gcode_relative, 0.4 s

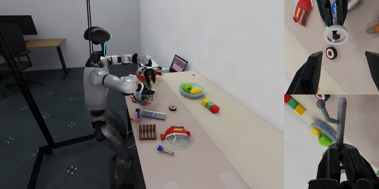R 311 -99 109, 83 7 -55, -44 67 -59, 7. L 322 -37 153, 2 -69 -73, -34 68 -65, 54. Camera 69 -845 587, 20 83 -53, 97 -23 0

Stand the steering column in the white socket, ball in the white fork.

T1 G91 G1 X-0.7 Y11.4 Z0.1 A0.2 B-2.6 C2.2 S0.0
T2 G91 G1 X0.0 Y0.0 Z0.0 A0.0 B0.0 C0.0 S54.8
